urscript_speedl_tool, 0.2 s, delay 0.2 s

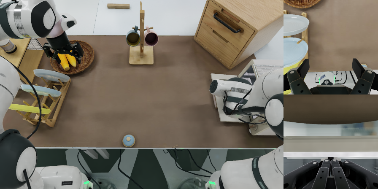R 674 904 461, 91 41 -4, 4 0 100, 0. L -314 646 517, 4 100 -8, 100 -4 -1, 88. Camera 949, 1 88 48, 100 -1 0

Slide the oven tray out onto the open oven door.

speedl(in_tool([0.024, -0.001, -0.042, 0.07, 0.04, 0.04]), a=5) # right
rq_move(254) # right
speedl(in_tool([0.000, 0.000, 0.000, 0.00, 0.00, 0.00]), a=5) # left
rq_move(0) # left
